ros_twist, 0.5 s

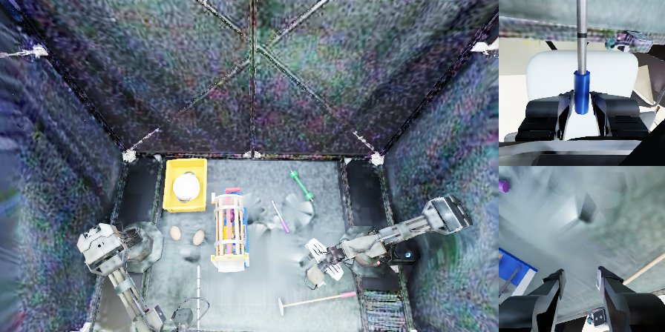R -71 -217 123, -9 39 -91, -74 -65 -20, 32. L -360 162 156, -13 -29 -95, 9 -96 28, 18. Camera -225 -6 1236, 45 2 -89, 2 -100 -1

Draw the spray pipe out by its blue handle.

right_twist: {linear: {x: -0.012, y: -0.016, z: -0.002}, angular: {x: -0.01, y: -0.07, z: 0.33}}
right_gripper: {position: 0.032}
left_twist: {linear: {x: 0.055, y: 0.094, z: -0.047}, angular: {x: 0.17, y: -0.01, z: -0.04}}
left_gripper: {position: 0.000}
